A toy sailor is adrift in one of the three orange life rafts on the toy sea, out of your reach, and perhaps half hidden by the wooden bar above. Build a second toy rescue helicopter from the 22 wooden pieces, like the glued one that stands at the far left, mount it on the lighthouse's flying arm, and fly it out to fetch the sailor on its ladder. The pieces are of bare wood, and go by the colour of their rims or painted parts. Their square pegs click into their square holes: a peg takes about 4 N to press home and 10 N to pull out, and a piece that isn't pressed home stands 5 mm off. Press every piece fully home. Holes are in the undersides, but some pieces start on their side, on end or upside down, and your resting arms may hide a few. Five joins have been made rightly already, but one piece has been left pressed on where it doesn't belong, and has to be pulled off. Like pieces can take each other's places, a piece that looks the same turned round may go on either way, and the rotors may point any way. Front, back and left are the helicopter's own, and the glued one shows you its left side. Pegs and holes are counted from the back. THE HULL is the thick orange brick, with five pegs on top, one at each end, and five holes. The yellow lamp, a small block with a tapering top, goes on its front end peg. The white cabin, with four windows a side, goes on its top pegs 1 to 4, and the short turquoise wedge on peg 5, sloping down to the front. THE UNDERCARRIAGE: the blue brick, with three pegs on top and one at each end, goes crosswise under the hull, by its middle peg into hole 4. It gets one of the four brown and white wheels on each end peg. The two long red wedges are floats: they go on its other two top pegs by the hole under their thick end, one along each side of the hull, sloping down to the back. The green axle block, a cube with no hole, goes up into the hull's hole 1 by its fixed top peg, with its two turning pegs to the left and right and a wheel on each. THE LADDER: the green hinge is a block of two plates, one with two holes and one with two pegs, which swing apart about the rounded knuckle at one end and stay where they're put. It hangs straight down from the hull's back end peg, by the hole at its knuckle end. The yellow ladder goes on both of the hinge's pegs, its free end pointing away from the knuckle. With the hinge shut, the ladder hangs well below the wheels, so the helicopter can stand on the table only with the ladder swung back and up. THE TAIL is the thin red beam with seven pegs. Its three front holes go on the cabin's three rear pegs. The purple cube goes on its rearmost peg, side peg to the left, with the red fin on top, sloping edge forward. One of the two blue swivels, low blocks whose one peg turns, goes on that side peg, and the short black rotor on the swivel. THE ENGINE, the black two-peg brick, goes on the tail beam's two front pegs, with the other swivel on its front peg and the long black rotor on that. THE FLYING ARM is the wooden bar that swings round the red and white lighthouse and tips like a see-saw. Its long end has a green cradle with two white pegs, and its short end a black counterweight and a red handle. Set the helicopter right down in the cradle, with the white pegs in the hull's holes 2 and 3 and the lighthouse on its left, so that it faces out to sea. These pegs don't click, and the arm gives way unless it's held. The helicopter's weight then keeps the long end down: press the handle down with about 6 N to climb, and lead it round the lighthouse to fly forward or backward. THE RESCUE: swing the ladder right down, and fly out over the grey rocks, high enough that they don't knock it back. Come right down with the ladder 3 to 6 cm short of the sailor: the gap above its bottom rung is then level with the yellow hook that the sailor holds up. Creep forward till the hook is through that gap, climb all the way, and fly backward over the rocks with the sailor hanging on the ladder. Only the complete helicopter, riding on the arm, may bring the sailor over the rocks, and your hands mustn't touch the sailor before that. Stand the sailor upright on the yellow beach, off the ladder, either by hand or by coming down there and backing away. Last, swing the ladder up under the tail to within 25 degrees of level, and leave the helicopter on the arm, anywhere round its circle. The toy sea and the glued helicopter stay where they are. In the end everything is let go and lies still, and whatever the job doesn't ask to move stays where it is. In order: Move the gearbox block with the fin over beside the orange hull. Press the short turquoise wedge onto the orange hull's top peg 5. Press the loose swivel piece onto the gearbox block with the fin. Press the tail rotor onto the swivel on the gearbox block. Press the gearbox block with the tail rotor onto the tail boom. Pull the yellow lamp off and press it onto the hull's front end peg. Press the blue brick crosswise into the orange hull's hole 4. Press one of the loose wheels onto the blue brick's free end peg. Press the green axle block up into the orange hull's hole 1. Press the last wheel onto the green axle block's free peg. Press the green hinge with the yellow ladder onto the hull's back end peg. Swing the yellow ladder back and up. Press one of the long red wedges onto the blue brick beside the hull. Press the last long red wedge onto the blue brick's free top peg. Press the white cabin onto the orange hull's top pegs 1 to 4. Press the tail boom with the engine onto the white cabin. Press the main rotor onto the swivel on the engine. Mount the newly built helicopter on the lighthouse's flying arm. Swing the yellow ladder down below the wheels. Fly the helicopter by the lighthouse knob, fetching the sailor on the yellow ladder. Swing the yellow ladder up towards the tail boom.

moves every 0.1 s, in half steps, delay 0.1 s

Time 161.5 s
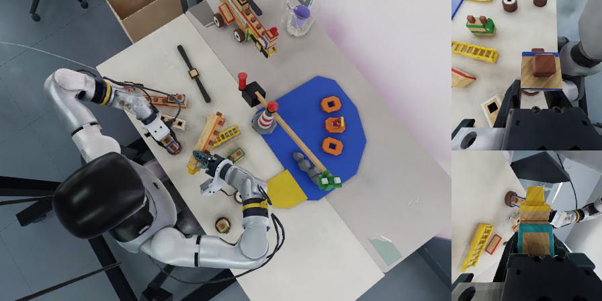C579 R479693287423537552455411496031e516652226 L457712293547570445424500435032e404647317

R534506548531500504490
R528504535525498500490 L503474505
R522502529521498500490 L505446509503500501490
R516500517513498500490 L528428515506496490490
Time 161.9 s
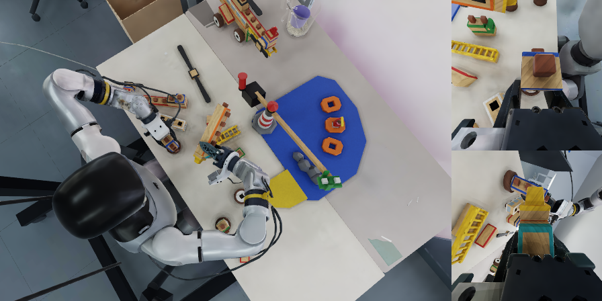C579 R483695294421526556458411481031e516657231 L456709295547571447424501435032e403645316

R509498509506500499490 L548428518506492481490
R505496502 L575454531509484466490
R501496502 L593476544514476454490
R501496502 L586492552514474450490
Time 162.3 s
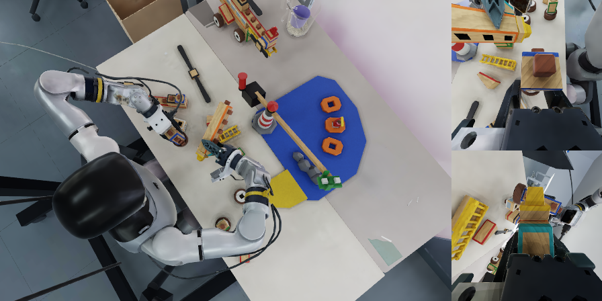C579 R484695295421524556458412479031e515658232 L468700298561565454430517430032e402644315

R503496501 L567500558514472450490
R501496502 L544498549511476456490
L536492538507480462490
L534484514505488475490
